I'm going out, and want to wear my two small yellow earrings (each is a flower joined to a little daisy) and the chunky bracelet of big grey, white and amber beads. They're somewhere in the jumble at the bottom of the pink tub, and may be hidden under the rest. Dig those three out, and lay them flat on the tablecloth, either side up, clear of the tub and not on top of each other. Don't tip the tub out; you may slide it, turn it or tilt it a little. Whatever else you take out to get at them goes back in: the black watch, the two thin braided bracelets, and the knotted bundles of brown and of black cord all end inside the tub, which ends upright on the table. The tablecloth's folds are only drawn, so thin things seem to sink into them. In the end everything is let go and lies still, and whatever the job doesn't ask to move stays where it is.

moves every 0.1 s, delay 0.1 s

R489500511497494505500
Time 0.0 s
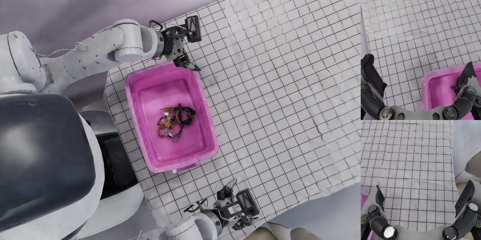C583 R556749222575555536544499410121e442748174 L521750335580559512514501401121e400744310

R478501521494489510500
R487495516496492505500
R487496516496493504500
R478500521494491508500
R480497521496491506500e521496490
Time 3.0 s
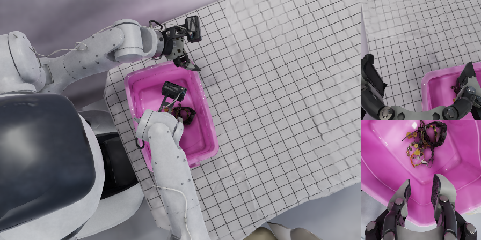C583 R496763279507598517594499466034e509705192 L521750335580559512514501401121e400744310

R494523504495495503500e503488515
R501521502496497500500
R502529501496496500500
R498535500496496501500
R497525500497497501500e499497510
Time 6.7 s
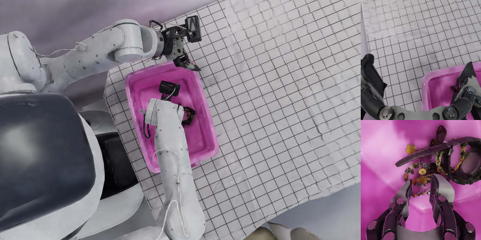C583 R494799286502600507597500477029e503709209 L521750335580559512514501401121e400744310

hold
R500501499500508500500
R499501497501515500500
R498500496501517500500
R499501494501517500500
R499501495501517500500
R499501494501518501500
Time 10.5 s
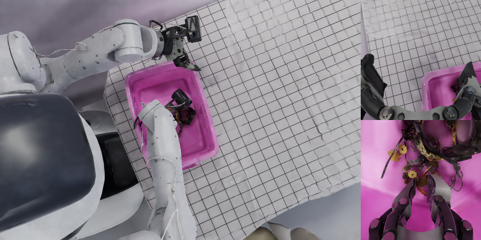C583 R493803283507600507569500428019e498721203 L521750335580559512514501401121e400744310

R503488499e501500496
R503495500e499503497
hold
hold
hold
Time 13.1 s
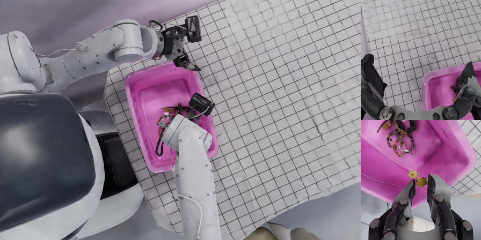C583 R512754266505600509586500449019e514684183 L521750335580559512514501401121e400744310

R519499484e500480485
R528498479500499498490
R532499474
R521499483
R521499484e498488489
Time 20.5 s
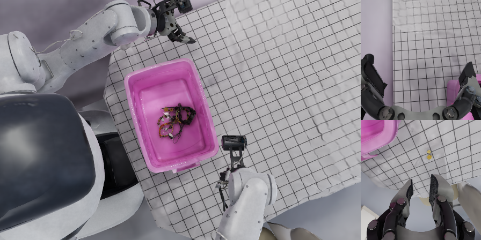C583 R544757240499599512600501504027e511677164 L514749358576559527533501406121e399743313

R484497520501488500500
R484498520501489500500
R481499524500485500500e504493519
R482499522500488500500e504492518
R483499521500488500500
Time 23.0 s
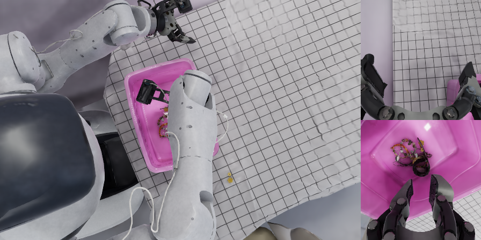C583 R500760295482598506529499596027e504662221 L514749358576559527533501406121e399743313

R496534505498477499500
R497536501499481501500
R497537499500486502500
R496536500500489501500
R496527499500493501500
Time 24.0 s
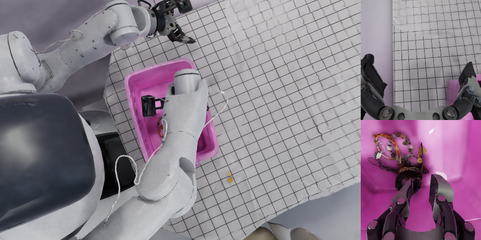C583 R499787297483599498489500599027e496678235 L514749358576559527533501406121e399743313

R498510500
R499508500
R498508500
R498508500
R498508500
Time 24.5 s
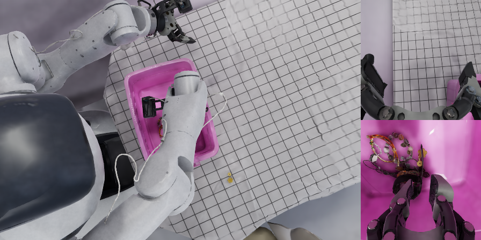C583 R499791297483599498489500599027e495682236 L514749358576559527533501406121e399743313

R499506500
R499503500
hold
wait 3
R496511500
R494520499500501500500
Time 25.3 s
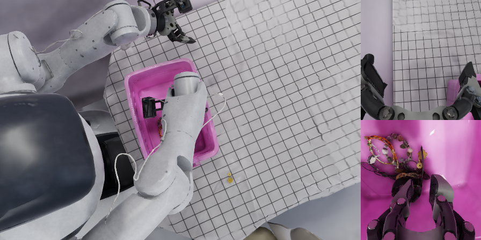C583 R499793297483598499489499599027e494684236 L514749358576559527533501406121e399743313

R494518499
R496512500
R499510500
R500509499
R500507500
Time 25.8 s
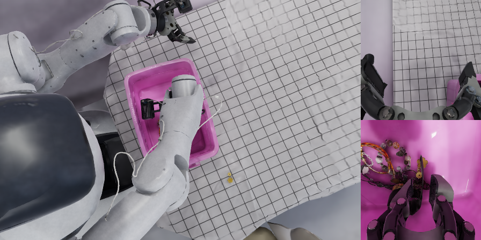C583 R497800297483599499490500599027e492690237 L514749358576559527533501406121e399743313

R500504500500501500473
R499502500500501500473e501505498
R500500500500500500485
hold
R502501498
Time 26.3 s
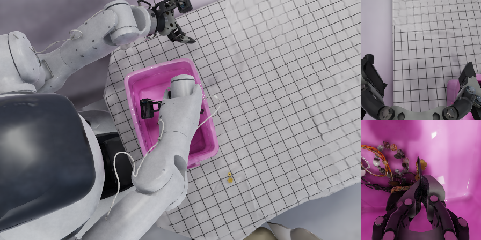C583 R497802297483599499489499599000e492692237 L514749358576559527533501406121e399743313

R502501498
R500491499
R498482501
R499486502
R501494501
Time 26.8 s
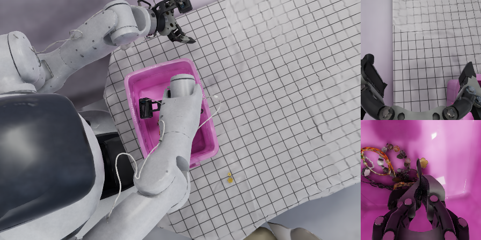C583 R496798297482598499490499599000e493689236 L514749358576559527533501406121e399743313

hold
hold
hold
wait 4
R497500512502499501500
R494500521504498502500
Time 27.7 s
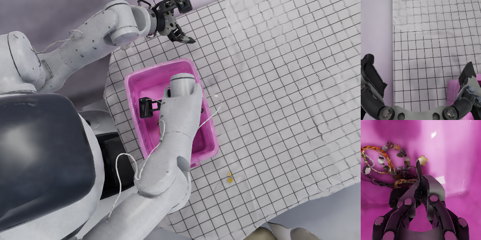C583 R496797298482598499490499599000e493689236 L514749358576559527533501406121e399743313

R491501524505498502500
R490501517504499502500
R491503514503499502500
R492505513503498502500
R490506512503500503500
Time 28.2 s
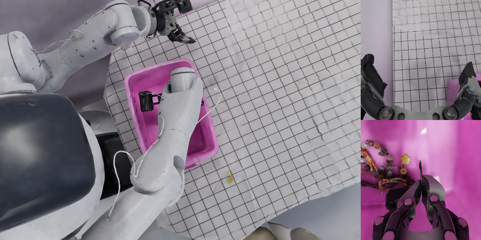C583 R496798306481598504487493599000e490695238 L514749358576559527533501406121e399743313

R491505510
R491504509501499502500
R490504510502500503500
R490503508502501503500
R492503504
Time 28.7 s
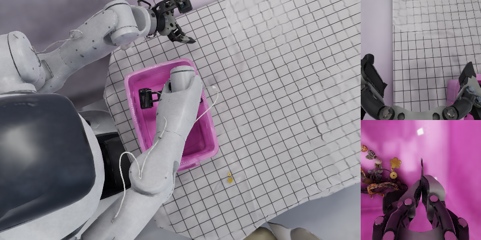C583 R495800309480598507487490599000e486703238 L514749358576559527533501406121e399743313

R494505502
R495504502500499500518
R495501503500499501518
R495500503500500501513
R495500503
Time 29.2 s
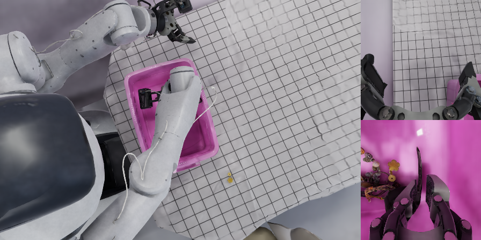C583 R494801310479598507487490599015e485705237 L514749358576559527533501406121e399743313

R494500502
R495500502
R497500501
hold
hold
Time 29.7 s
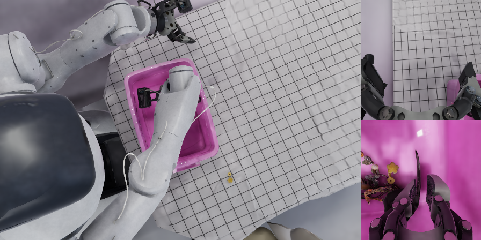C583 R493801310479597507487490599017e485706238 L513749358576559527533501406121e399743313

hold
hold
R502489499
R505479499
R508485488498498503513
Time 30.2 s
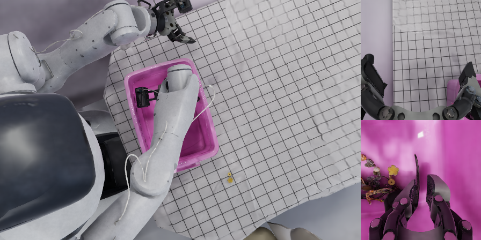C583 R491799310478597507486490599017e486705237 L513749358576559527533501406121e399743313

R506497480495497505513
R505503479494498504508
R506502489497499501500
R503500493498498501500
R502500491497498502500
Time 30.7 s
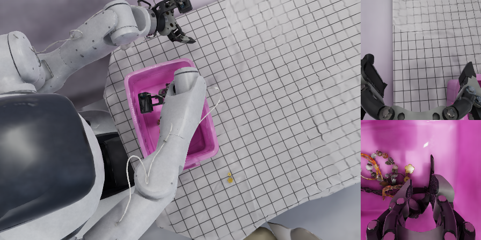C583 R492797303470595499483495598029e489702235 L513749358576559527533501406121e399743313

R503500492498499501500
R502500493498499501500
R502501492498499502500
R505501492498499501500
R501501493498499501500
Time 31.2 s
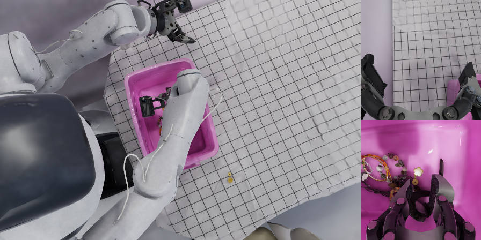C583 R491797299466594495481499598029e488702236 L513749358576559527533501406121e399743313

R501501495
R501500498
R503500499e498499502
R505500499e498499502
R507500499
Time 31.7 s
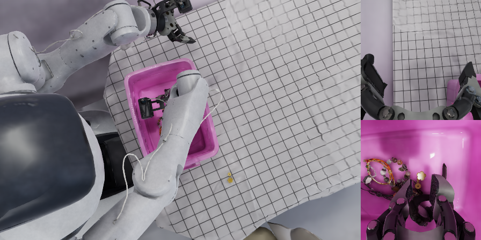C583 R490798297464593493480500598029e489702236 L513749358576559527533501406121e399743313

R504499501
R502499500
hold
Re497501502
R502501499e497502502
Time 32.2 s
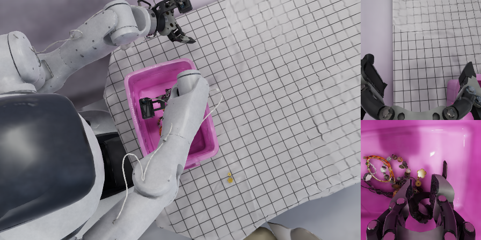C583 R491797297465594493480500598029e489702236 L513749358576559527533501406121e399743313

R502501499e497502502
hold
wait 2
R497502500500505502500
R495504500499511504500
R495507498499513505500
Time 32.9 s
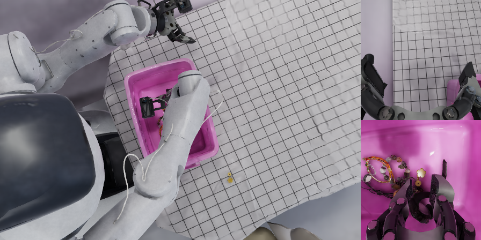C583 R491798298464593495485500599029e489702235 L513749358576559527533501406121e399743313

R496510498500513504500
R498511498500508502500
R502511496
R501509499
R496507502
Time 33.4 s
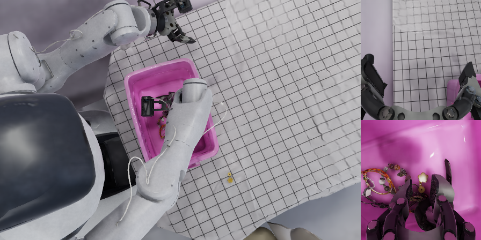C583 R490802297460592500499500600029e489705233 L513749358576559527533501406121e399743313

R497507502
R498507501
R498506501
R498503501e490503506
R498501501
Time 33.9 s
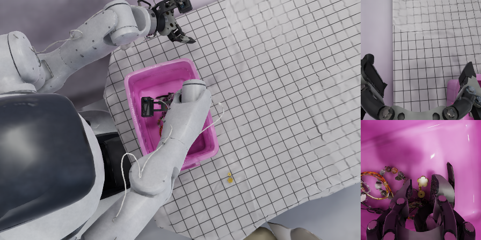C583 R490806297459591500499500600029e485708235 L513749358576559527533501406121e399743313

Re495501504
R500499502e495501504
R500499502e494501504
R499499502
hold
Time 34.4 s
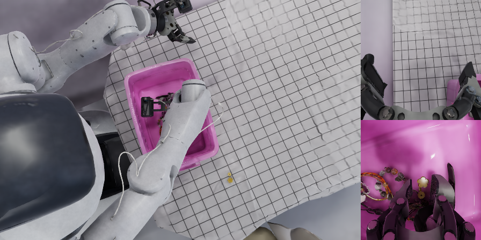C583 R490806297460592500499500600029e485708236 L513749358576559527533501406121e399743313

hold
R500500501
R500502501
R500504500e492506503
R499505500
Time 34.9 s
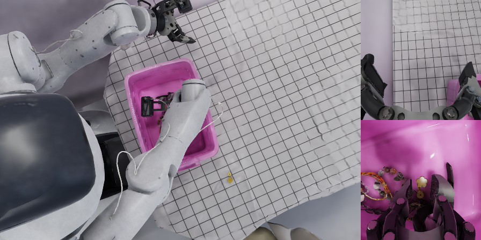C583 R490806297460592500499500600029e484708237 L513749358576559527533501406121e399743313

R498504501
R498504501
R498504500
R500500500500500500500
hold
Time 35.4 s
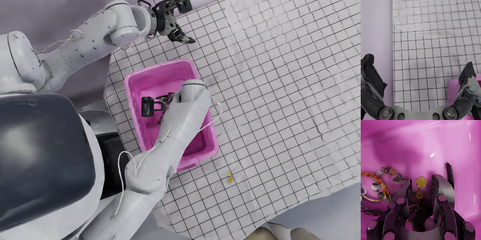C583 R490807297461592500499499600029e482710237 L513749358576559527533501406121e399743313

hold
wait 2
R501501499
R501502500
R501502500500500500471
R500501500500500500471
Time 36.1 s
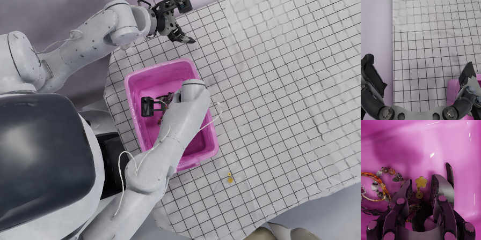C583 R490807298461592500499499600023e482710237 L513749358576559527533501406121e399743313

R499501499500500501483
R499501499500500501483
R499501500500500500483
R499495500
R499488500
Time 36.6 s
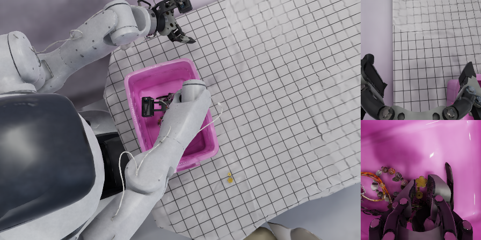C583 R490807298461592500499499600018e483710236 L513749358576559527533501406121e399743313

R502483499
R505483499
R503489499
R506497497
R504500498
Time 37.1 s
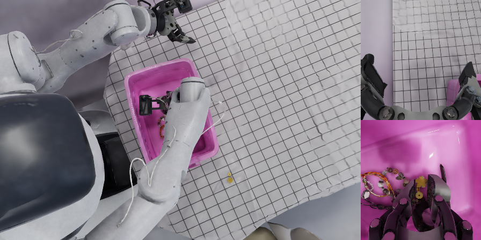C583 R489801298460592501499499600018e491705233 L513749358576559527533501406121e399743313

R503499499
R502499500
R502499500
R502499500
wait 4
R500477500
R500453500499500501490
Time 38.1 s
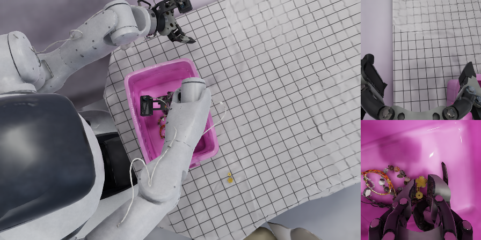C583 R489799298460591501500498600018e492702232 L513749358576559527533501406121e399743313

R507444496498500498490
R509445496498501497490
R506450496499508498490
R506454497499516497490
R505456493499518499490
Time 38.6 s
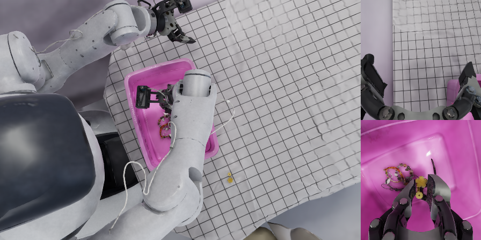C583 R489773299459591505511499599018e500674229 L513749358576559527533501406121e399743313

R506457492499517499490
R512463483499518499490
R517469473500518499490
R522483466499515499490
R522493465499512499490
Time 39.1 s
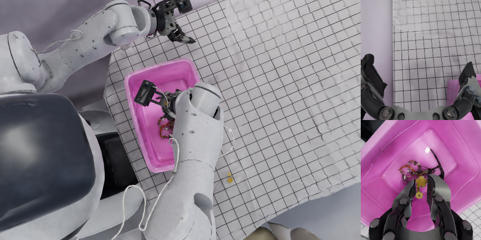C583 R494755292463591518543499590018e503652217 L513749358576559527533501406121e399743313

R519498467499511500490
R519499467499510500490
R520500467499509500490
R519500466499509500490
R512500478500506500490
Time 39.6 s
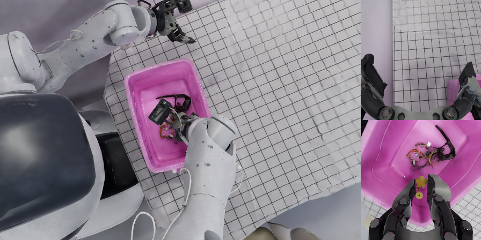C583 R504753276468591524559500581018e505645203 L513749358576559527533501406121e399743313

R512500478500506500490
R515501472499508500490
R519501466499509501490
R512500478500506501490
R512500479500506500490
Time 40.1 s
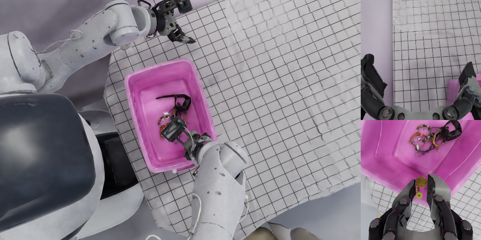C583 R512753263471592528569500573018e506643191 L513749358576559527533501406121e399743313

R514501473500507500490
R518501467499509500490
R511500478499506501490
R511500479500506501490
R515501473500508500490
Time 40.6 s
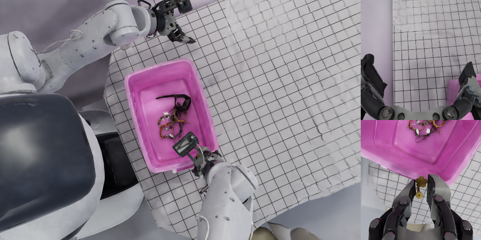C583 R519753251474592531577500564018e505642182 L513749358576559527533501406121e399743313

R519501467500509500490
R511500479500506500490
R511500479500506501490
R514501473499507501490
R519501467499509500490
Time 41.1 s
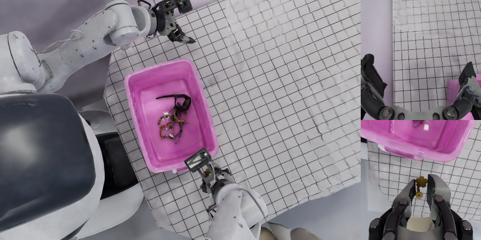C583 R527753239478591534584500554018e504641172 L513749358576559527533501406121e399743313

R513500479500506500490
R513502479500508500490
R516504473500511500490
R518505470500512500490
R516513474500513500490
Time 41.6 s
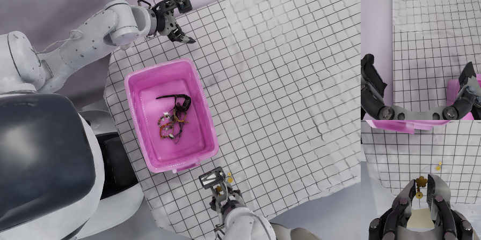C583 R535754226484591537592499540018e502642164 L513749358576559527533501406121e399743313

R514522476500515500490
R508522480499512501490
R502528488499513502490
R501534495499515501490
R496531494499511502490
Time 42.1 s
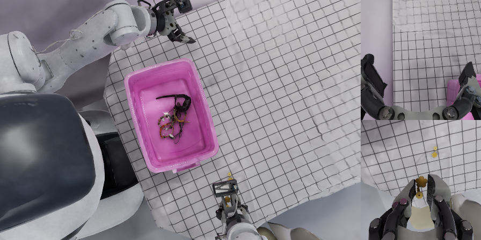C583 R541762218494591541598498519018e502646160 L513749358576559527533501406121e399743313

R494531497499511502490e507520496
R496536498500515502490
R493531499500512503490
R493532498499505502490
R497535500
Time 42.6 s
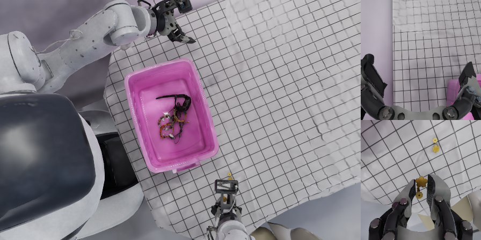C583 R541779217503591541600499494018e507657160 L513749358576559527533501406121e399743313

R495540499
R496526500e506521503
R496525500e504521502
R498527501
R495529498
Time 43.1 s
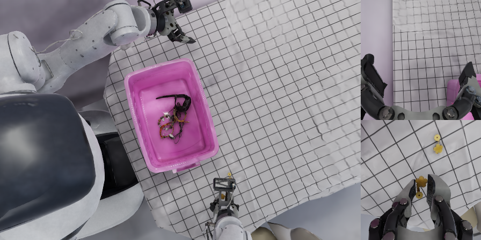C583 R542793217503591541600499494018e510667162 L513749358576559527533501406121e399743313

R495524501
R497519502
R497512502
R497510502
R497510502
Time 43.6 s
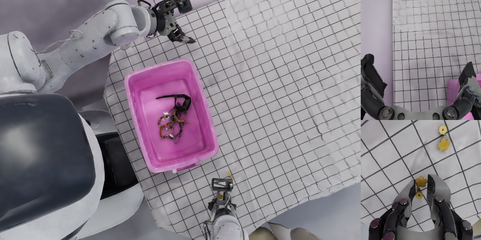C583 R541802216503591540600500493018e512675165 L513749358576559527533501406121e399743313

R497510501
R497509501
R497508502
R497509502
R497509502e500509500
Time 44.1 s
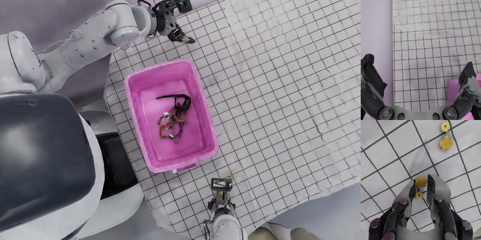C583 R541806216503591540600500493018e512678166 L513749358576559527533501406121e399743313

R497506502e499507499
R497503501500500501514
R497502499500500501513
R497502498500500500510
R497502499
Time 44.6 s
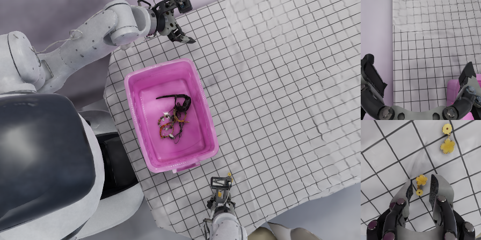C583 R541807217503591541600499494028e512680166 L513749358576559527533501406121e399743313

R496502500
R497502500
hold
hold
hold
